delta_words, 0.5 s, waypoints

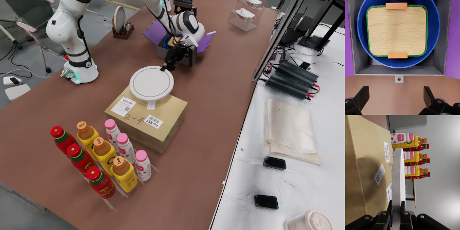R -11 611 722, -53 18 -83, -13 -98 -13, 14. L 122 654 1297, 0 100 1, -93 0 36, 84. Camera 841, 5 80 59, 100 -6 0

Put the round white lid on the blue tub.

R left 43 up 36 away 54 tipaway 1 cw 31 tipleft 1 close 14 L right 0 tipaway 0 open 1
